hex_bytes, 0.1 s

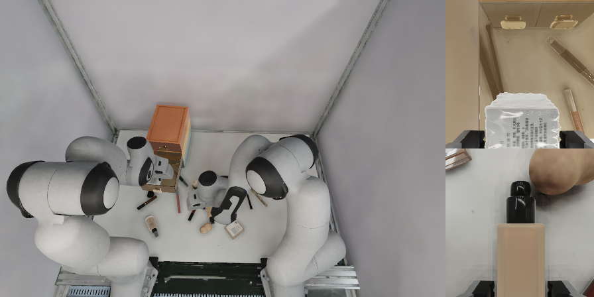R -39 1150 452, 0 100 0, -97 0 -25, 41. L -296 1047 543, 1 100 1, 100 0 -9, 58. Camera 1181, 2 83 56, 100 -2 0

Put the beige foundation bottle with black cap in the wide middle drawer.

8008008008008008009277F47FA71C800800800405
